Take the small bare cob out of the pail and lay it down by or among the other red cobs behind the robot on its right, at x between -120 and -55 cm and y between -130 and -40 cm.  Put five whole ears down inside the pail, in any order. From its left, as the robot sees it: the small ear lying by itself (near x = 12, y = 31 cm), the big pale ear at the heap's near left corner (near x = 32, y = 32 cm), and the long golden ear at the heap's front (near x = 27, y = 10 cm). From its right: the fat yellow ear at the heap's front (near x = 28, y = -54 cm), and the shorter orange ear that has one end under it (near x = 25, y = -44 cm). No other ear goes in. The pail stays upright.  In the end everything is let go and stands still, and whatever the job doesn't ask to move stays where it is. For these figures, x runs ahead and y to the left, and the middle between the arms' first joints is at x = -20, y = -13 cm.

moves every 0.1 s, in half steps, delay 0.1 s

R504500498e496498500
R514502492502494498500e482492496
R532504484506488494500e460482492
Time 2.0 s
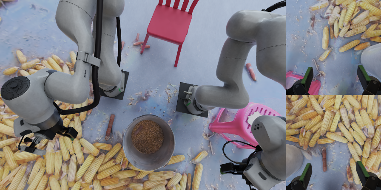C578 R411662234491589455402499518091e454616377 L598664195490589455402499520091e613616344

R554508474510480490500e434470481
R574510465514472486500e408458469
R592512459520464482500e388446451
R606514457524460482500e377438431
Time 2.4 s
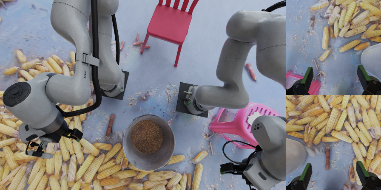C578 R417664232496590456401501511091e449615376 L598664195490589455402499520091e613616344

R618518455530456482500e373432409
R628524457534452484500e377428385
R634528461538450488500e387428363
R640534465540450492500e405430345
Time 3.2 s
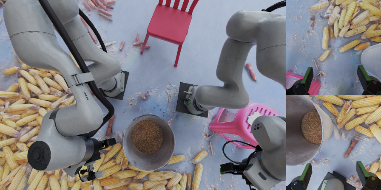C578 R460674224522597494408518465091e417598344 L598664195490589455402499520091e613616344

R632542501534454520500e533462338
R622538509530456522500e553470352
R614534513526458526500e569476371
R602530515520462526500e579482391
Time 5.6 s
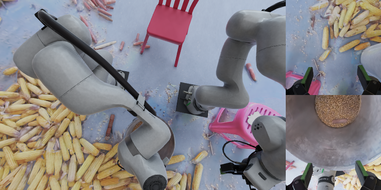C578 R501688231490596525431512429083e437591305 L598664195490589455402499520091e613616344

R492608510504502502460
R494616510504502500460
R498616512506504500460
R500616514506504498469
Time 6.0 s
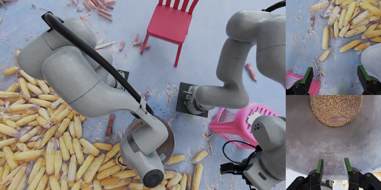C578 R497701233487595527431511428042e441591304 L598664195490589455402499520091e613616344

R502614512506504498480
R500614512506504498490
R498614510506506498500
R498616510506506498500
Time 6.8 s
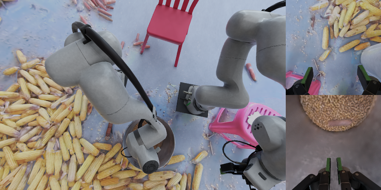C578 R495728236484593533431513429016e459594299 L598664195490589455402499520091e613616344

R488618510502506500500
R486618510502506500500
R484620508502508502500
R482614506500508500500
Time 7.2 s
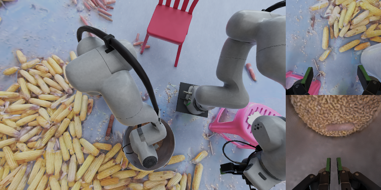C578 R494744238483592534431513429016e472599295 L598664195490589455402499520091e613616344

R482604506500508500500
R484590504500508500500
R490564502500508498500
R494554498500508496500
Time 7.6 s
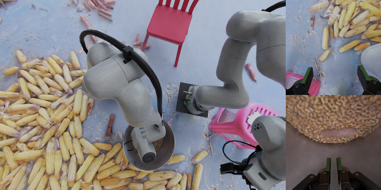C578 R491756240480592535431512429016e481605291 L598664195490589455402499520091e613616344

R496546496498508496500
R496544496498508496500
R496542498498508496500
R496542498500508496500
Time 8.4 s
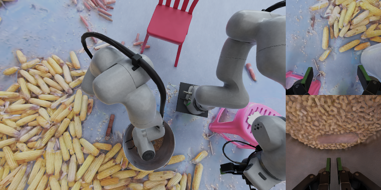C578 R490764241480591535431512429016e486610289 L598664195490589455402499520091e613616344

R498530498498508496500
R498524498500508496500
R498520496500508496500
R498518496500508494500
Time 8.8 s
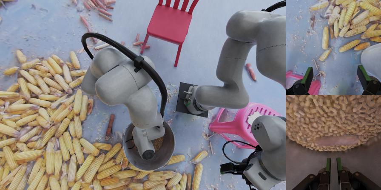C578 R490766241479591535431511429016e488611288 L598664195490589455402499520091e613616344

R498518498500510494500
R498516498498508496500
R496512498
R500506500
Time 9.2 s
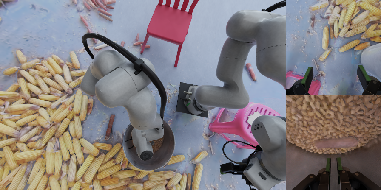C578 R490768240482592536429513431016e487612286 L598664195490589455402499520091e613616344

hold
R502498504
hold
hold
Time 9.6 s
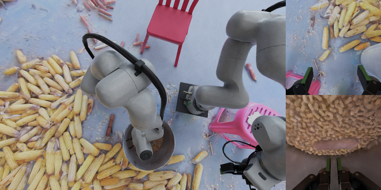C578 R490768240483592535428513431016e488612286 L598664195490589455402499520091e613616344

R498496502
R498496502
R498496502
R498496502
R498496502
R496512506
R492528510500504502500
R492538512
R492544510
R494546504
R494546500
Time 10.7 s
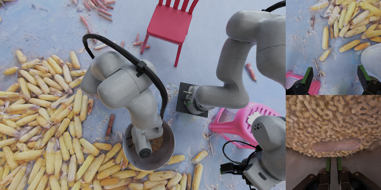C578 R489772242483592535427512433016e489614285 L598664195490589455402499520091e613616344

R504536490498500498500
R514526480496498494500
R528518466492496490500
R538512456488492484500
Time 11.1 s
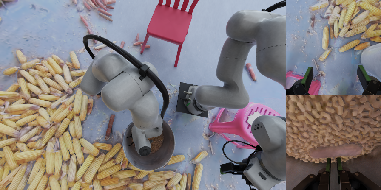C578 R488775242483593534427511433016e491616284 L598664195490589455402499520091e613616344

R544510450486492482500
R548510450484490480500
R552508450484490480500
R554506450484490480500
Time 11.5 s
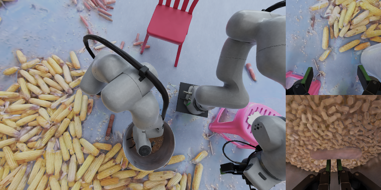C578 R494776236489596525431511428016e490616283 L598664195490589455402499520091e613616344

R560506446484490478500
R564506446484490478500
R560488452486492476500
R554470458488494474500
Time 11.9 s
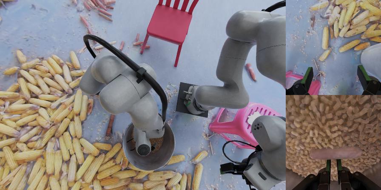C578 R498776231495598518435511425016e489616282 L598664195490589455402499520091e613616344

R550448474494496472500
R546430486500500472500
R542434492502500476500
R536446502504500480500
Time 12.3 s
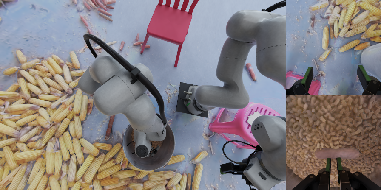C578 R505773225506599512437513423016e485614281 L598664195490589455402499520091e613616344

R526466512502454480500
R516484518496408480500
R508492518490374478500
R502496514486358480500
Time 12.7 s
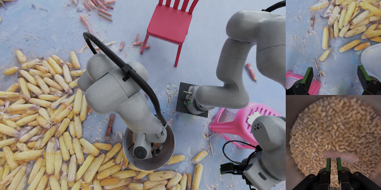C578 R509766224513598511452516414016e481610281 L598664195490589455402499520091e613616344

R498494508482352480500
R498492506480348480500
R498492506480346480500
R498492506480346480500
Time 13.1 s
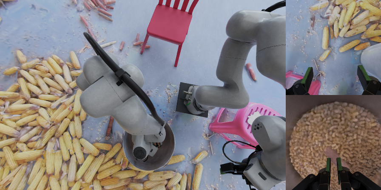C578 R510767225514598513522510403016e477609278 L598664195490589455402499520091e613616344

R498492506486390484500
R496492506492434490500
R496492506498468496500
R498492508500482498500
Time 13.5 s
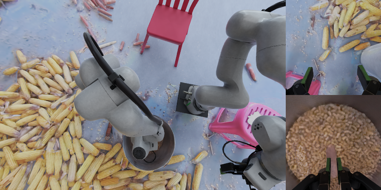C578 R510767225515598513574498432016e473609276 L598664195490589455402499520091e613616344

R500494508500490500500
R500494508502492500500
R498494506
R498496504
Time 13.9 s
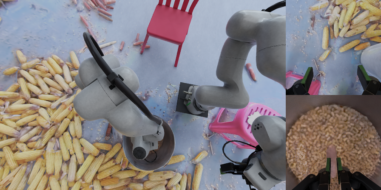C578 R510766225514598513578497438016e472609276 L598664195490589455402499520091e613616344

R498496504
R500498504
R500500504
hold
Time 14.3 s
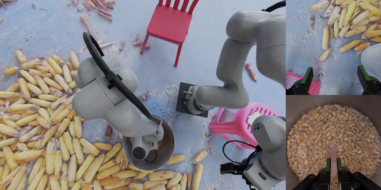C578 R509766225514598514579497438016e471608276 L598664195490589455402499520091e613616344

hold
hold
hold
hold
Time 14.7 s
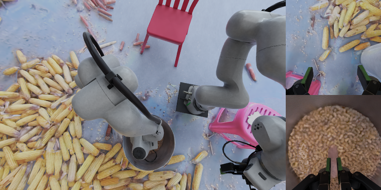C578 R509766226514598515579498438016e471608276 L598664195490589455402499520091e613616344

hold
R492520488496504504527
R486536480494506508527
R480548474492506512525
R478558470490506514515
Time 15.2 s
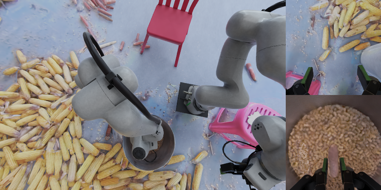C578 R508766225513598514578498438034e472609275 L598664195490589455402499520091e613616344

R486560474492506512505
R498558478492504508500
R504552480494502506500
R506546482494502504500
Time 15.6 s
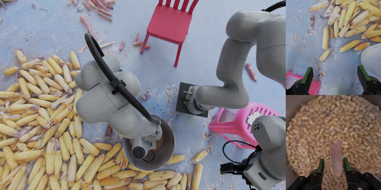C578 R505772224510599513577500436044e474611273 L598664195490589455402499520091e613616344

R508538482494502504500
R510538484494502502500
R510538486494502502500
R510536486
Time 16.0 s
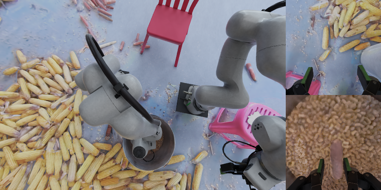C578 R505775223509599512577501436044e475614271 L598664195490589455402499520091e613616344

R508534488
R508530486
R506526486
R506524486
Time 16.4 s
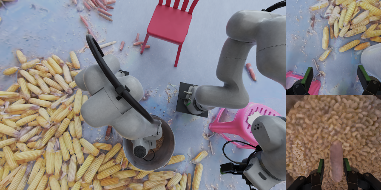C578 R505776223509599512577501437044e476615270 L598664195490589455402499520091e613616344

R506522486
R506522486
R506522486
R506520490
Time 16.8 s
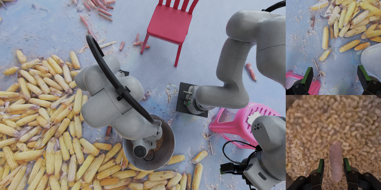C578 R505777223508599511577501437044e476615270 L598664195490589455402499520091e613616344

R506518490
R506518490
R506518490
R506516490
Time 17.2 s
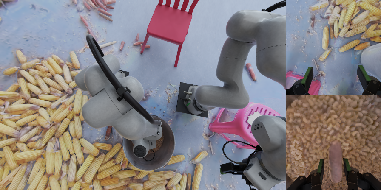C578 R505777223508599511577500436044e476616269 L598664195490589455402499520091e613616344

R506516490
R506516490
R506516490
R506516490
R506516490
R506516490
R506516490
R506516490
R506510490498502500460
R506504490498502500460
R504504492498502500460
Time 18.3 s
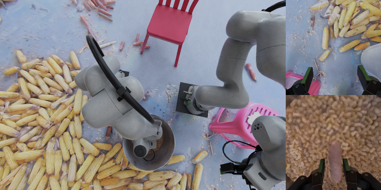C578 R506777222509599510577500436036e476616269 L598664195490589455402499520091e613616344

R498506500500502502469
R494508504500502502474
R494508504500502502474
R494482504502502502474
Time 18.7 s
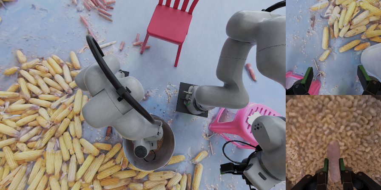C578 R507777221509599510577499436026e476616269 L598664195490589455402499520091e613616344

R494456504
R494414504504502500490
R496374506
R498334510506498498490
R496358518506498498490
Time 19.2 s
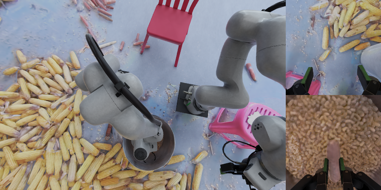C578 R507770219509599510576499435026e475612273 L598664195490589455402499520091e613616344

R490348528506498498490
R486346534
R484332536
R484318536
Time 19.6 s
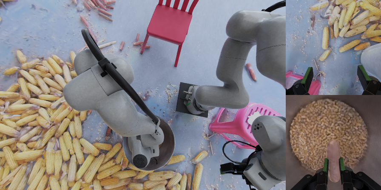C578 R508750217511599511576499435026e467602283 L598664195490589455402499520091e613616344

R484360536
R482360538502498502490
R480358538500498504490
R482342534500498506490
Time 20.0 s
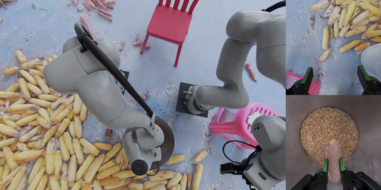C578 R508729218511599512576499436026e456594295 L598664195490589455402499520091e613616344

R486326530
R486316526
R484324522498500504490
R484338522
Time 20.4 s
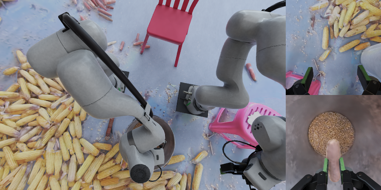C578 R508706219510599511577499436026e447591305 L598664195490589455402499520091e613616344

R484390520
R484436518
R484474516
R484492514502498506490
